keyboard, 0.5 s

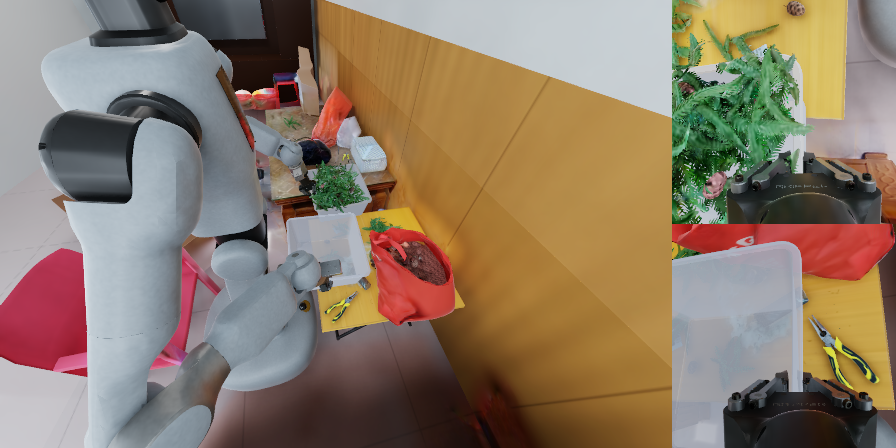R -16 763 412, 25 89 37, 15 35 -93, 11. L -111 796 904, 30 95 6, -93 30 -19, 11. Camera 880, 0 74 68, 100 0 0

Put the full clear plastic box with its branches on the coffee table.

R> x11 L> a13 r24 w10 k3 x11
